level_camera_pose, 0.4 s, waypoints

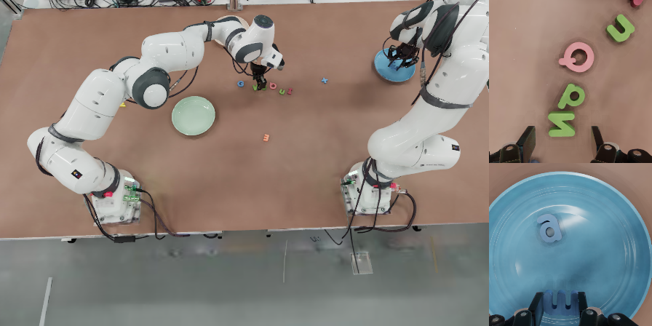R 721 1072 840, 0 100 -1, 83 0 -56, 35. L 61 1080 748, 0 100 -1, 33 -1 -94, 55. Camera 1122, 0 95 31, 100 0 0
R680768460500600499583500444035 L515770437500600499533499406055

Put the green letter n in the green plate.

R681770461500600500583500444000 L515772438500600499534500406055
